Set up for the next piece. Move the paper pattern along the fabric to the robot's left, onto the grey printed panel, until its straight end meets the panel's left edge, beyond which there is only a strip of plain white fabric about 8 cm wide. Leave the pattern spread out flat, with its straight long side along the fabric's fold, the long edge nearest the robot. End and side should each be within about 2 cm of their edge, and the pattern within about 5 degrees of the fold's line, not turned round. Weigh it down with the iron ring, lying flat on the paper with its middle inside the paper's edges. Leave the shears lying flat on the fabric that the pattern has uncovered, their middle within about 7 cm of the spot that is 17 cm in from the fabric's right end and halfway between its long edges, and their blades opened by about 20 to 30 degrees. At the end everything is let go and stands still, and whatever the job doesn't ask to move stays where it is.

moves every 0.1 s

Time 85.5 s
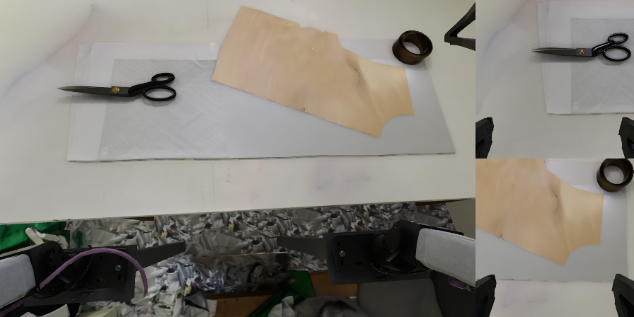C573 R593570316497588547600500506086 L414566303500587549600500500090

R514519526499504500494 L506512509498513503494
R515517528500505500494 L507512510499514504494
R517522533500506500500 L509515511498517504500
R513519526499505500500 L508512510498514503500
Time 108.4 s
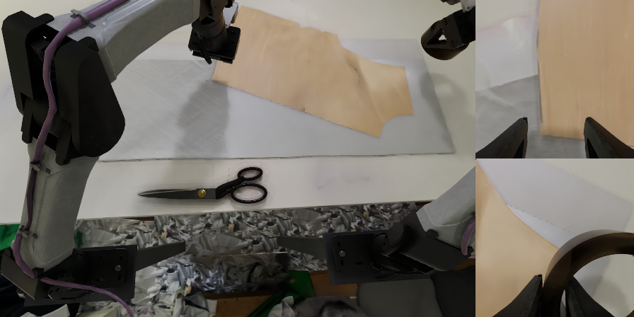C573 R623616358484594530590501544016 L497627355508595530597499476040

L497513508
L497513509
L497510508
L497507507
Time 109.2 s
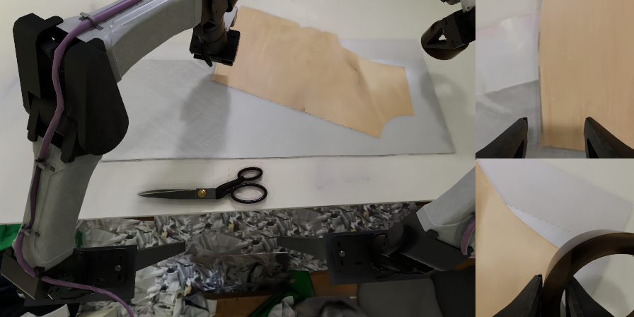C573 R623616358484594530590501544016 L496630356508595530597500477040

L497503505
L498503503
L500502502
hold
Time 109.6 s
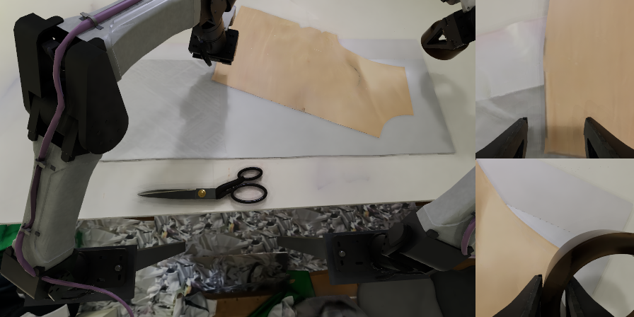C573 R623616358484594530590501544016 L495631357507595531598500478040

hold
hold
L501498499
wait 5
L499502499
L499505500
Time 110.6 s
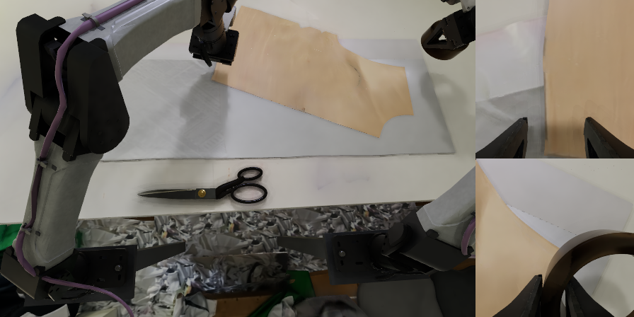C573 R623616358484594530590501544016 L495632357507595531598500478040

L498506500
L497508499
L496511499
L496510499
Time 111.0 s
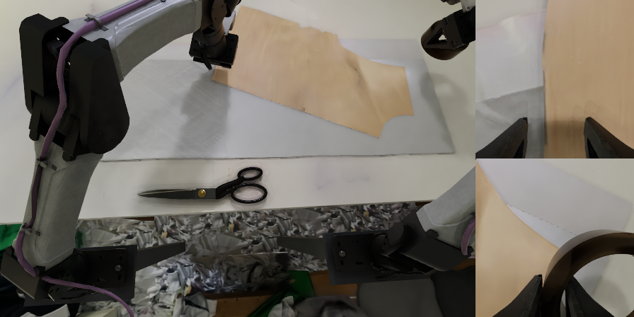C573 R623616358484594530590501544016 L495634356507595531598500478040

L497507501
L498507502
L497507502
L497509501
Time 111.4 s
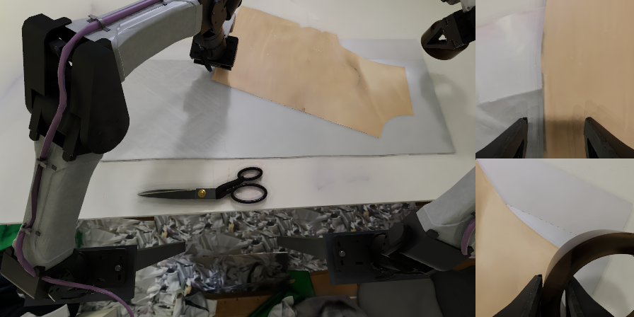C573 R623616358484594530590501544016 L495636357507595532598500478040

L497511500
L497511500
L497512500
L497513500
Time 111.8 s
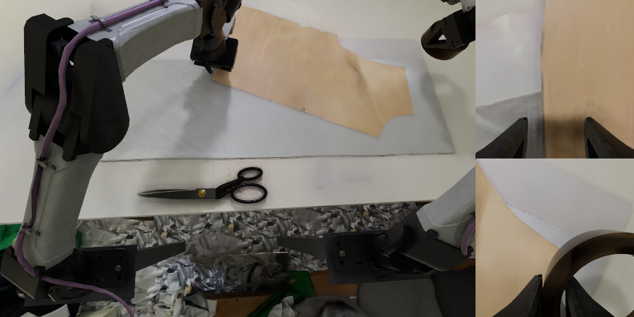C573 R623616358484594530590501544016 L495637357507594532598500478040

L497514499
L496516498
L496517499
L496518499
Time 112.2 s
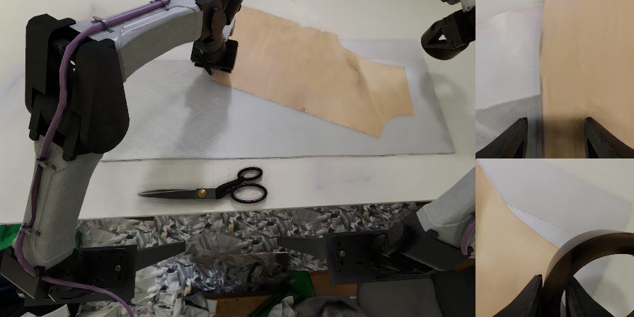C573 R623616358484594530590501544016 L496639357508594533598500478040

L500500500500500500500
L500500500
hold
hold
L499501499500500500461
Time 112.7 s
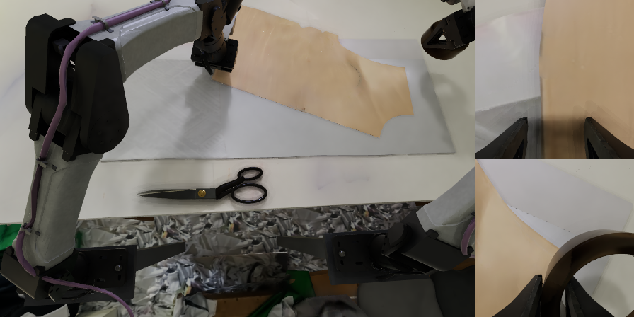C573 R623616358484594530590501544016 L496638358508594533598500478029

L499502499500500500461
L499502499500500500483
L499502499500500500493
L499502499500500500493
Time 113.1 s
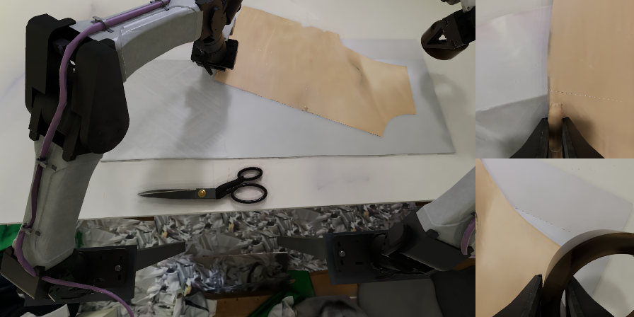C573 R623616358484594530590501544016 L496639358508594533598500478008

L499501499500500500493
L499494499
L499486499
L499487499
L499487499
L500487499
L500487499
L500487499
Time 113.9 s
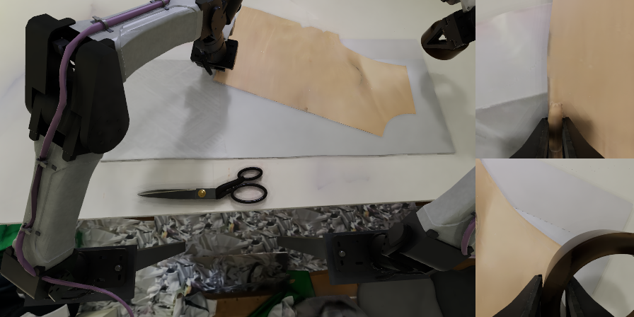C573 R623616358484594530590501544016 L495638357507594532598500478008

L500488501
L501489502
L502490503
L502491503
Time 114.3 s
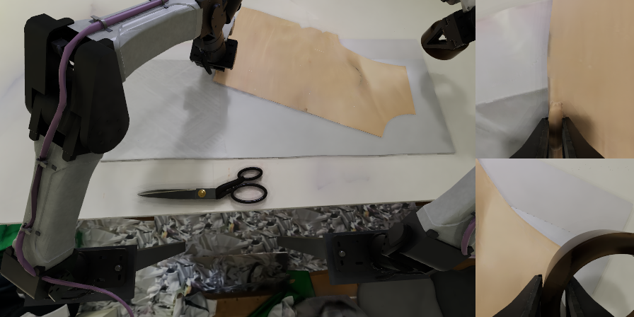C573 R623616358484594530590501544016 L495638357507595531598500478008

L502491503
L502492503
L502493503
L501495503
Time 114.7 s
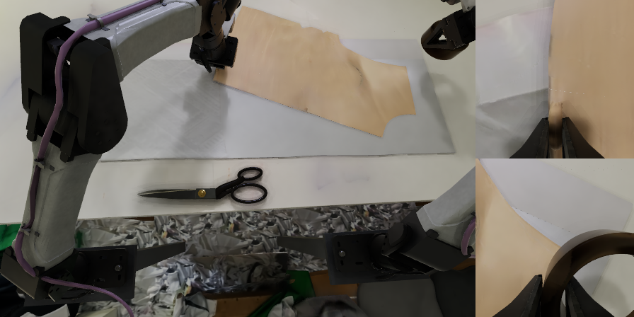C573 R623616358484594530590501544016 L495636357507594533598500478008

L501498502
hold
hold
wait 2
R486501495500497500490 L494501495
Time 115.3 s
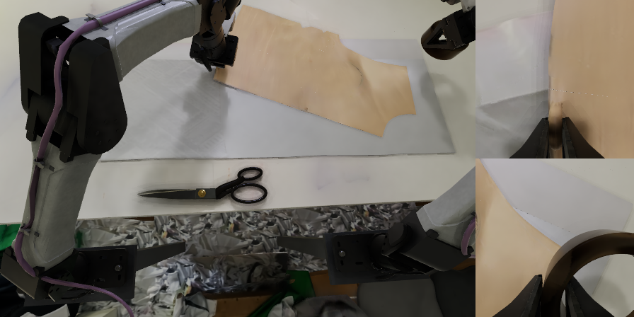C573 R623616358484594530590501544016 L495635357508594533598500478008

R472502490500494500490 L487500490500498500493
R460503484500492500490 L481500485
R463502488500492500490 L483500490500497500493
R460503491501491500490 L480501489500496500493
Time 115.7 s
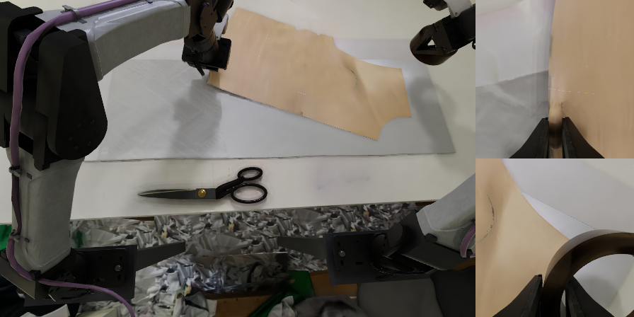C573 R614615353482594528587502549016 L491633353508594534598500479008

R462506492502491500490 L477504486500495500493
R458509487501490500490 L471507479499495501493
R466509489500492500490 L477505485500495500493
R464508490500492500490 L477504486500495500493
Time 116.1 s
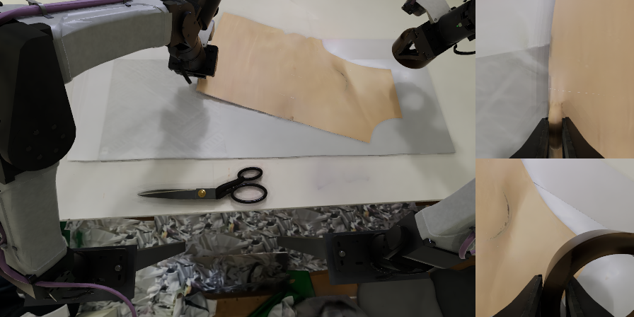C573 R602615349480594527583502556016 L484633348506594533599500483008

R464508491501492500490 L475505483501495500493
R459509486501491500490 L469507476500494500493
R466509488500493500490 L474507482499495501493
R465510488500493500490 L475505484500495500493
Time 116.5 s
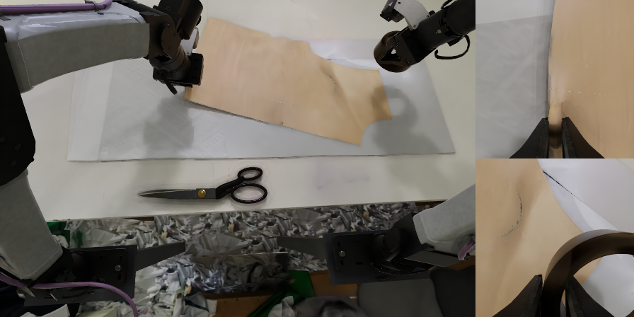C573 R591615345478594526577501564016 L476632342505594534599500487008

R464510489500493500490 L474506483500495500493
R460512486500492500490 L467510474499494501493
R466512487499493500490 L473508481499495501493
R465511487499493500490 L475508482500495500493
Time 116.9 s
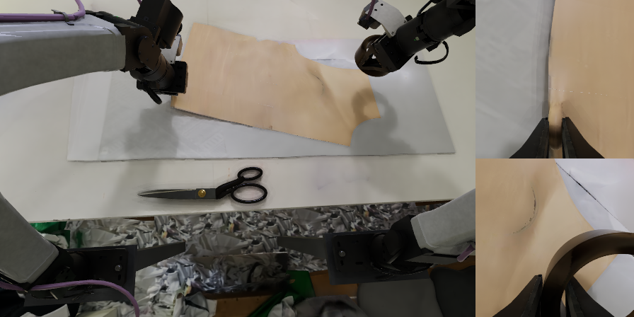C573 R579616341475594525571500570016 L467632336503594534600500492008

R465512487499494500490 L474508481500495500493
R461512485499493500490 L468510474499494500493
R467512487499494500490 L474509480498495501493
R467512487499494500490 L475508480499495500493
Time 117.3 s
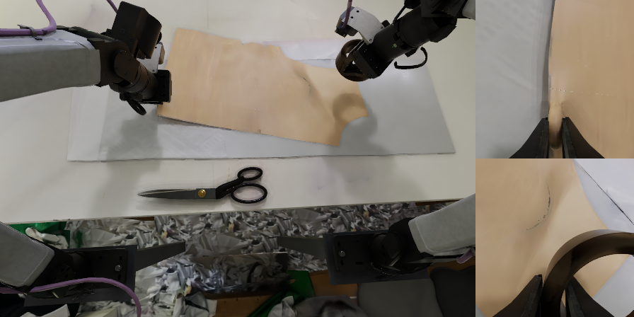C573 R568616338473594523566501575016 L459632330502594535600499497008

R466513487499494500490 L475510479499495500493
R461513484499493499490 L468512471498495501493
R467513486499494499490 L475510478498496501493
R467513486499494500490 L476509479498496501493
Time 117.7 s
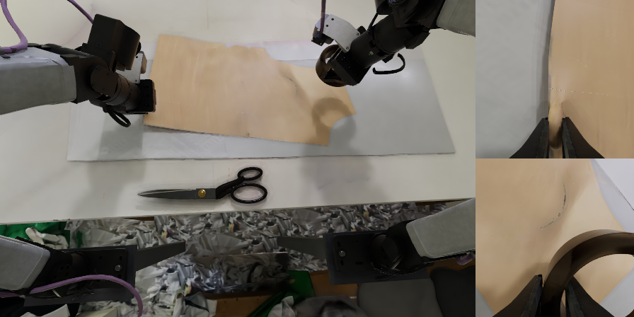C573 R556616333471594520559501581016 L451632324500593536600499503008

R467513486499494499490 L475510478498497500493
R463514485499493499490 L469512471497496501493
R468513487499494499490 L475511476497497501493
R467513486499494500490 L478511477497498500493
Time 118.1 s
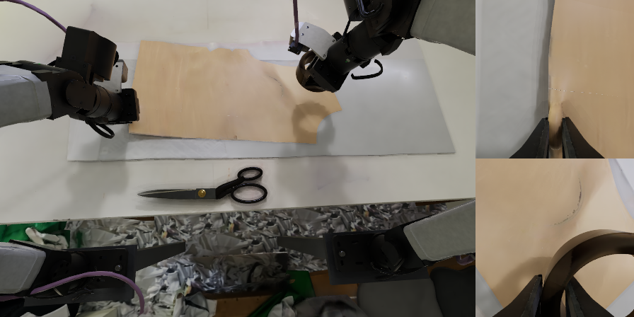C573 R545617330470594518552501585016 L442632318497593536600499509008

R468514486499495499490 L477511476497499500493
R463514484499494499490 L471513470497498500493
R469514486499494499490 L478512475497499500493
R468514486499494499490 L480512475497499499493
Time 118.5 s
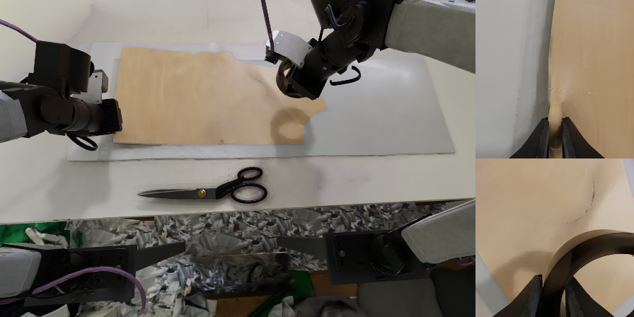C573 R534617325468594516545501589016 L433633311495593537599500514008

R468515487499495499490 L479512475497499499493
R465516487499494499490 L475512471496498499493
R468517489499494499490 L481512475496499499493
R471517492499495498490 L492511483496502499493
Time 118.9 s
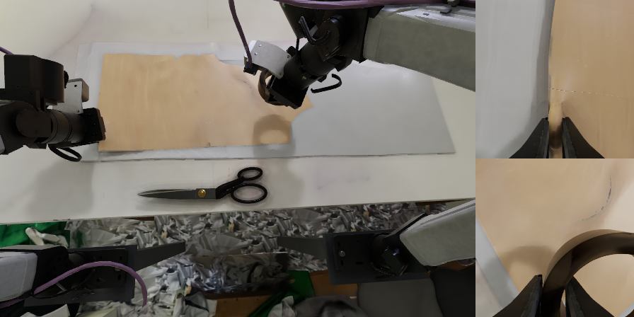C573 R524617320467593513539501592016 L425633306492592537598501519008

R476518497499497498490 L500512487496503498493
R477518499500497498490 L503512490496503498493
R478518500500497498490 L503512490496503498493
R481518501500498498490 L504512491495503498493
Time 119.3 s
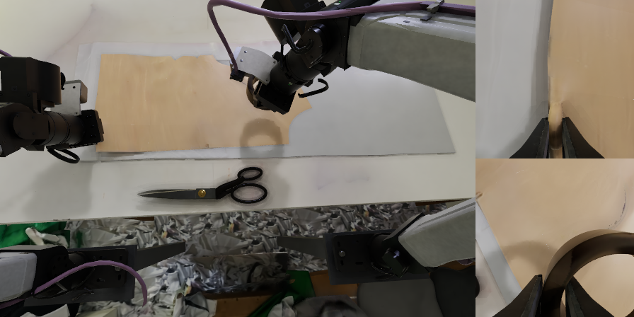C573 R518617317466593512535501594016 L425633305493592537598500518008

R484518503500498498490 L503512491495502498493
R486518504 L503511491496502498493
R487517504 L502510492496501499493
R487517503500499497490 L502508495497501500493
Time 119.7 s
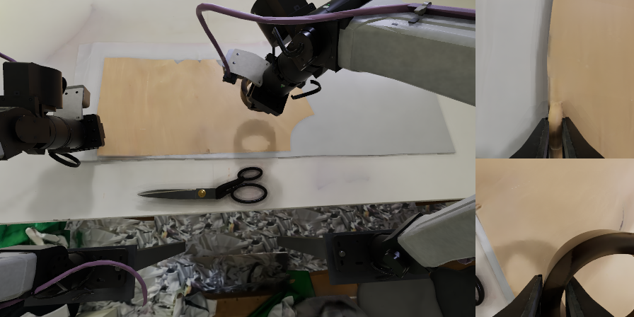C573 R515617316466593511534501594016 L425635303495593535599500516008

R486517503500498498490 L501504498
R488517503
R492518504
R494518505
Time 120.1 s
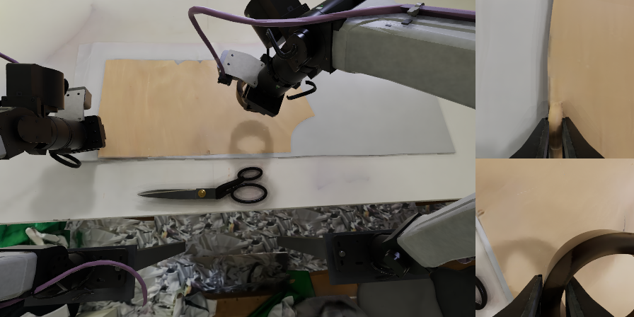C573 R513617316465593511533501595016 L425636303495594534599500516008

R494518505
R494518505
R494518505
R495516504
R497510502
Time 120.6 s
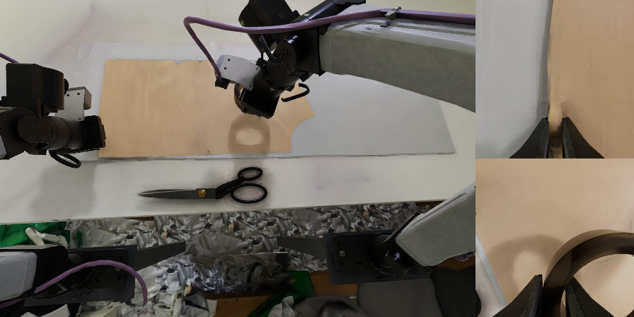C573 R512622316467594510532501595016 L425636303495594534599500516008

R499502502
R500499502
hold
hold
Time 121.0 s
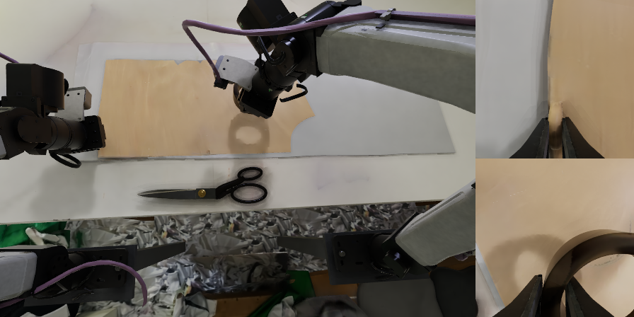C573 R512622317467594511532500595016 L425636303495594534599500516008

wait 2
R501509499 L500500501500500499521
R501519499 L500500501500500499521
R501528499 L500500501500500500516
R503539497
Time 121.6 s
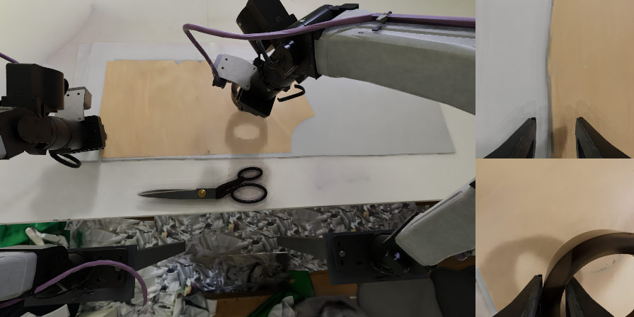C573 R511624319465593513532499595016 L425636303495594534599500516028

R506540494497500497490 L500485501
R506535493497500497490 L499470501
R505525495 L499463501
R503519496 L494455502
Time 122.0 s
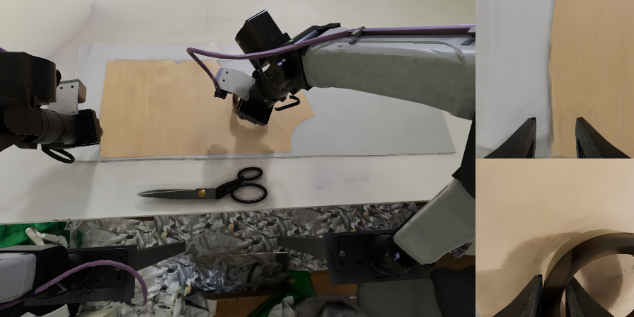C573 R511632318467594512532500595016 L425629304495594535599500516028

R503519496 L489456497
R505520494 L487464494
R506519492497500498490 L485463493
R507517491497500498490 L485465492
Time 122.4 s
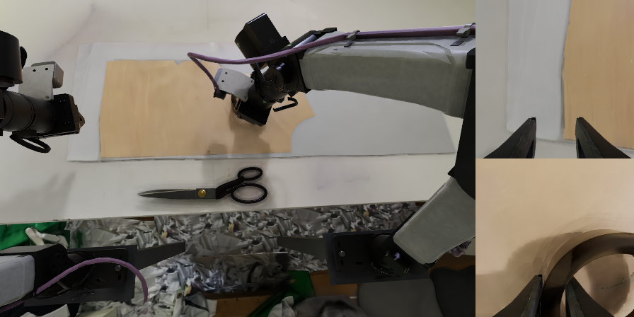C573 R511633319466593513532499595016 L421618305494593535598500517028

R507514491497500498490 L485465492
R506513491497500498490 L490474493
R507512491497500498490 L494478493
R506511492497500498490 L495480494
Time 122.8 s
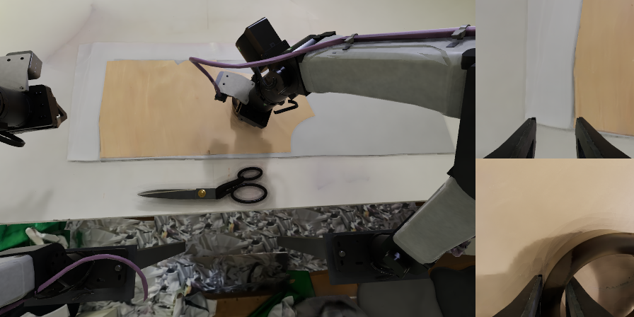C573 R511635318467593512532499595016 L417611304494594533599500517028

R504508494 L493478496
R502504497 L493477498
L495481498
L497482498
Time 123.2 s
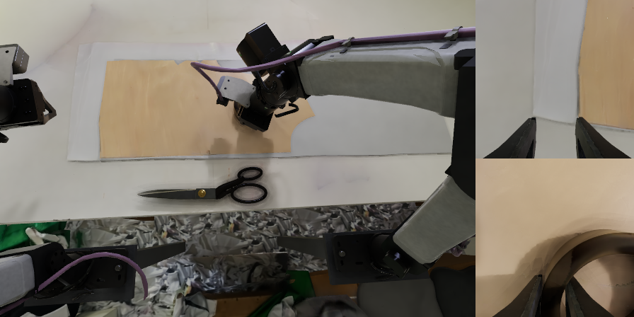C573 R512637317468594511532500595016 L415607303494594533599500517028

L497482498
L496482499
L496483499
L497485499
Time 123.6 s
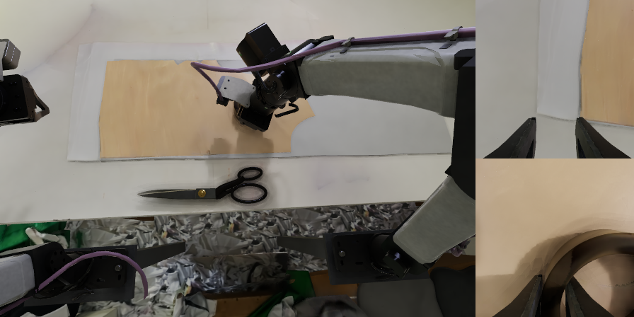C573 R512637317468594511532500595016 L413605303494594533599500516028

L499488499
L500490499
L500490500
L500490500
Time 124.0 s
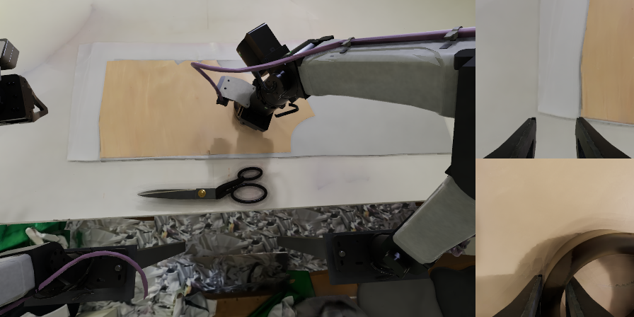C573 R512637317468594511532500595016 L413604303495595532599500516028

L500490500
L500491501
L500493500
L500497500
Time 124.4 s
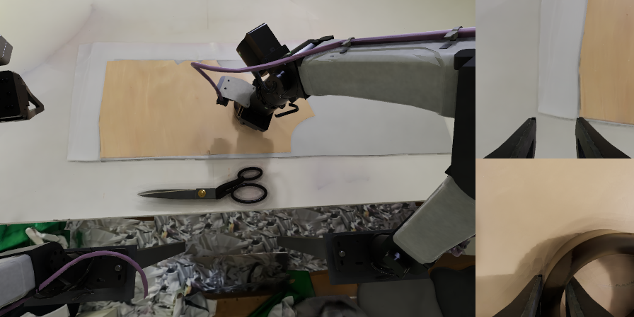C573 R512637317468594511532500595016 L413602303495594534599500516028

hold
hold
hold
R500499500500500500527
R500499500500500500527
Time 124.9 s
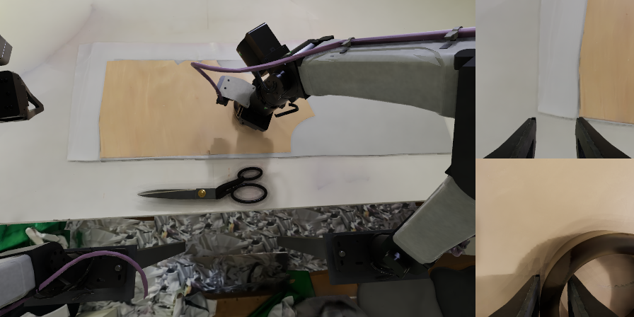C573 R512636318467593512532499595030 L413602303495594534599500516028

R500499500500500500522
R504504495497500498500
R506508492496500497500
R506508492496500497500
